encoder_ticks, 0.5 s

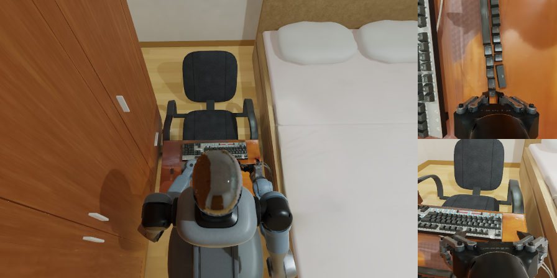R joints -89 80 30 116 6 -31 -5, 410 -205 140, 79 13 -60, 15 -99 -2, 104. L joints 59 -75 -1 -99 79 28 79, 342 114 17, 17 -1 -99, -98 5 -17, 14. Camera -166 15 1526, 46 1 -89, -1 -100 -1
1038,2961,2392,3365,2120,1698,1994,104,2724,1192,2035,917,2943,2367,2950,14

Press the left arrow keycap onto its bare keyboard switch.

1038,2961,2392,3365,2120,1698,1994,104,2673,1187,2031,875,2960,2378,2996,9
